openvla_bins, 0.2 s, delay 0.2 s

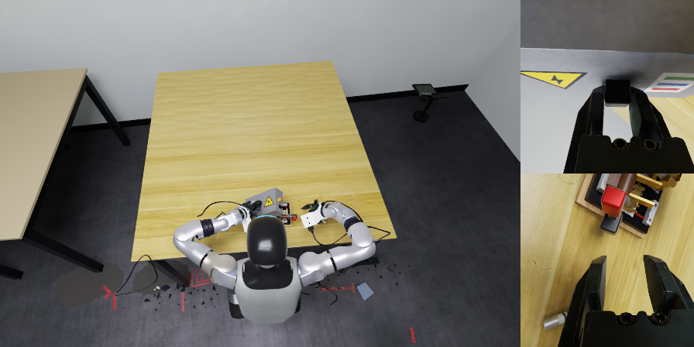R 190 166 1179, -54 14 83, -37 -93 -7, 31. L -10 126 1162, 50 -24 83, -76 34 55, 20. Camera 1181, -1 -53 -85

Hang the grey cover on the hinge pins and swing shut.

128 128 128 128 128 128 98 132 129 129 128 118 132 19
